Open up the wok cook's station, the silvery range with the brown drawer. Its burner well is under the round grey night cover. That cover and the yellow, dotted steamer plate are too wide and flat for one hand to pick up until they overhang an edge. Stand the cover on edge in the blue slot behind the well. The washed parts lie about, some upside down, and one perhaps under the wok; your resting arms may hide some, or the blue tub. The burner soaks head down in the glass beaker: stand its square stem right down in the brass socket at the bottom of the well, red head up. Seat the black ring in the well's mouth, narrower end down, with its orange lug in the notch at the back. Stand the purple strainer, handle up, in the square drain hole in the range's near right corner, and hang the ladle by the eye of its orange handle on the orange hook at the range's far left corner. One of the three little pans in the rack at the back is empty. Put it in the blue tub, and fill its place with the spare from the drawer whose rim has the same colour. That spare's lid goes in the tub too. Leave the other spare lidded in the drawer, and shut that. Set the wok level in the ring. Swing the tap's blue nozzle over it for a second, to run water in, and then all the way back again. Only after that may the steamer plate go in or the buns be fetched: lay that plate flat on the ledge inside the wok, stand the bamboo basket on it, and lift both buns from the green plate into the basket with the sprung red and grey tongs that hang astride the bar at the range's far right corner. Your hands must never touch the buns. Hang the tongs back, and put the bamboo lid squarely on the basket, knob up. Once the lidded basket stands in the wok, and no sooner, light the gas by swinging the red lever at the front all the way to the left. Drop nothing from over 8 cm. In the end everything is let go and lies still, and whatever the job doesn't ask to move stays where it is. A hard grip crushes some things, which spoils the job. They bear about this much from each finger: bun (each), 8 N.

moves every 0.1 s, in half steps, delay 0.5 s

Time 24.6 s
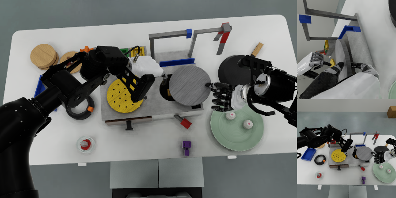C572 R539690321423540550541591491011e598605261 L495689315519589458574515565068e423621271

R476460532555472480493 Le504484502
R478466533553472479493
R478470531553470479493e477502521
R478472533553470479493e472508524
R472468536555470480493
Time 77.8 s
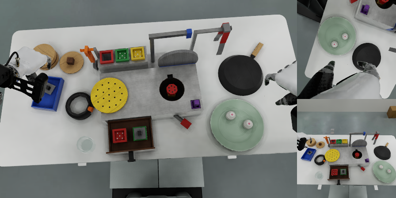C572 R577663303484599502459491591050e619604215 L408684330500600500531500595043e389608245

L622514542502492524510
L612546533501492522507
L600564529501494518500
L575564519499496516500e610532537
L559554514499496512500e595524522
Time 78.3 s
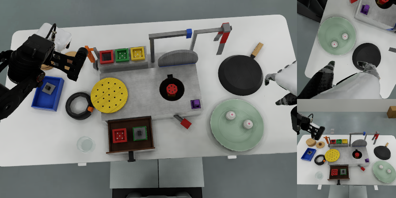C572 R577663303484599502459491591050e619604215 L431669340482598500519503598052e402603257

L531520512501498508500
L516504505
hold
hold
hold
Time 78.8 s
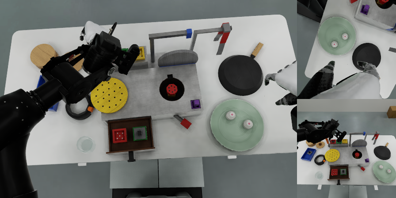C572 R577663303484599502459491591050e619604215 L452680347467594498511506599057e428610272

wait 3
L498518500
L498536498
L498544496
L500538498
L500526500
L500518500e508498501
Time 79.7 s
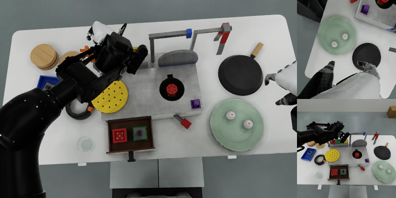C572 R577663303484599502459491591050e619604215 L455682348465594499511505599057e435612273

L500508500500500498460e506492500
L502498502502502498460
L500500500500500500460
L500500500500500500460
L500500500500500500460
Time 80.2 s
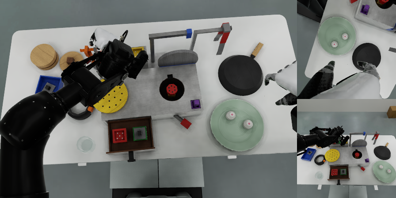C572 R577663303484599502459491591050e619604215 L455691348465594498510506599057e436616273

hold
hold
hold
hold
L500484500
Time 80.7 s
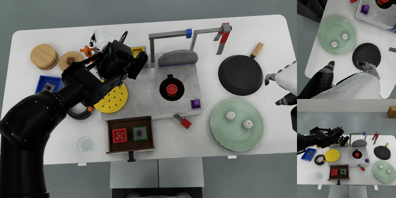C572 R577663303484599502459491591050e619604215 L455691348465594499511505599046e437615273

L500468500
L500454502
L500450502
L502424496
L505402488502502500490e493420484
L505378486504504500490e494402474
L503364486506504502490
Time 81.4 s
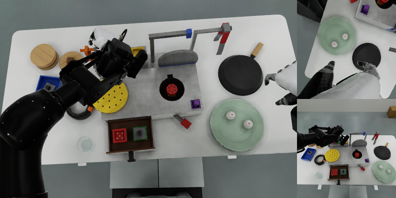C572 R577663303484599502459491591050e619604215 L455687348465594498511506599046e436612273

L501360482506504502490
L499364480506504500490
L466386470506506500490e468414442
L436410460506508500490e445416428
L404468460506506502490
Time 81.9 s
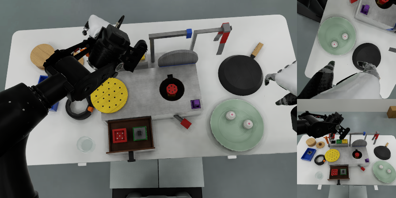C572 R577663303484599502459491591050e619604215 L456667344465594498512506599046e434597269

L392518465506506500490
L386562462
L390574467498502498490e424514461
L396582467498502498490e434518464
L400578469500504500490
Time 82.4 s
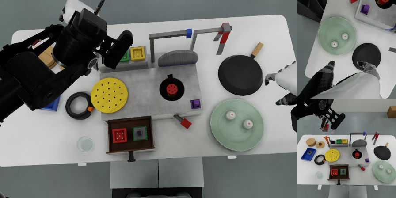C572 R577663303484599502459491591050e619604215 L448642336464593504518503598046e425579257

L406588468
L408596464498502498490
L420606461498504498490
L429612459498504498490
L449620457496506498490
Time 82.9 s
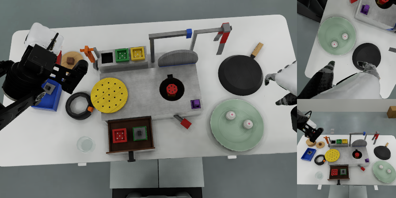C572 R577663303484599502459491591050e619604215 L422656329463593508524501597046e405581248

L463622457496506498490
L472604464
L480584471496502500490
L491546485
L495518492
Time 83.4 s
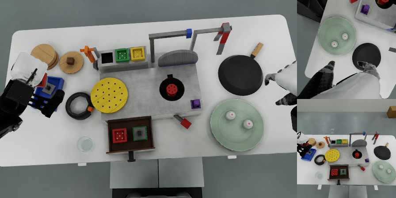C572 R577663303484599502459491591050e619604215 L404680321465593511529500596046e394592243

hold
hold
hold
L498516502502502504490
L500532502
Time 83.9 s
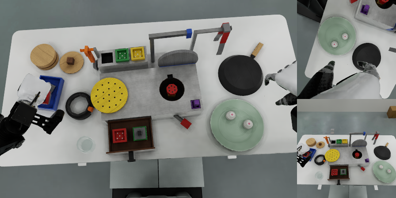C572 R577663303484599502459491591050e619604215 L399699315467594510531501595046e392601247

L500536498
L500528500
L502518502
L502512502
L502506502500500502521
L500502502500500502521
L502500500500500500518
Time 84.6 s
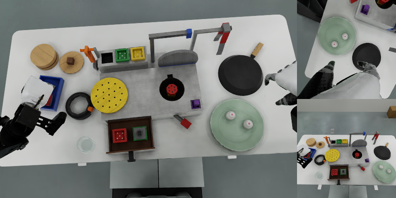C572 R577663303484599502459491591050e619604215 L398704315465593511532501595046e393603250

L502500500500500500506
hold
hold
hold
hold
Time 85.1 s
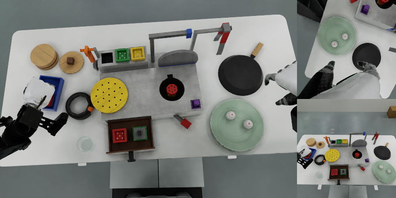C572 R577663303484599502459491591050e619604215 L398707315465593511532502595055e394605251

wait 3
L500476500
L500450500
L520442493498510496500
L541450483496520494500
L574460467495534492500
L597466456491544487500
L610476449489550487500
L607480451491550487500
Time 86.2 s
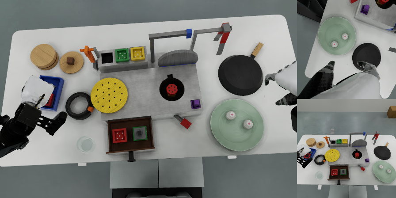C572 R577663303484599502459491591050e619604215 L400701314465593510534503594057e393602248

L612490449489552485500
L612496449489552487500
L614502449489552487500
L616506447489552487500e520512535
L610516447489552489500e525520546
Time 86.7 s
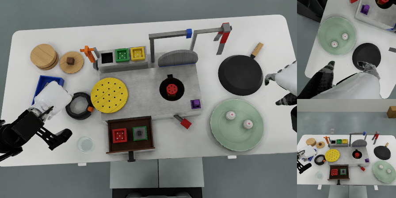C572 R577663303484599502459491591050e619604215 L422694304478597512565505576057e391595242

L606524447489550489500
L585524457491540491500
L566520466490530493500
L533512482494516498500
L510506495
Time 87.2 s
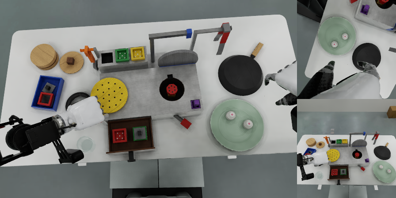C572 R577663303484599502459491591050e619604215 L451694291495599509592501539057e395594246

hold
hold
hold
hold
L498518496
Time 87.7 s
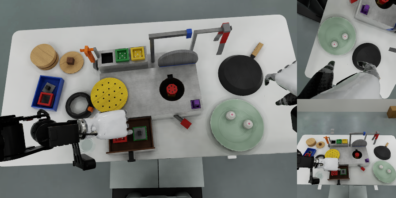C572 R577663303484599502459491591050e619604215 L467698283502600503599498514057e401599256

L499536492498502498500
L497540492
L496536496
L498524500
L498518498
L498508500502500502460
L498504500502500502460
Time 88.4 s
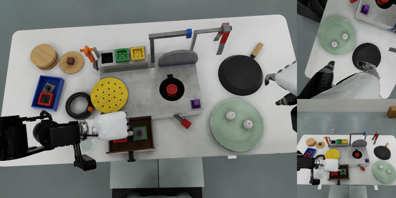C572 R577663303484599502459491591050e619604215 L467702282503600502599497513057e402601257

L498502500500500500460
L498502500500500500460
L498502498500500500460
hold
hold
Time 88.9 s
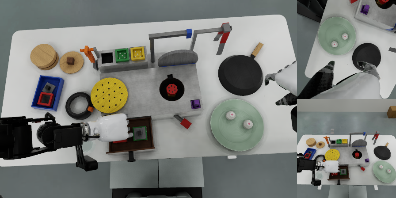C572 R577663303484599502459491591050e619604215 L467706282503600502599497513045e403604259

hold
hold
L498486500
L498472500
L500456502
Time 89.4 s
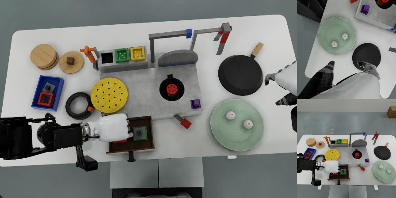C572 R577663303484599502459491591050e619604215 L467706282503600503599497513045e403604259

L504448506
L511436521
L518426533
L536430562
L548440587
L558456600
L562470600
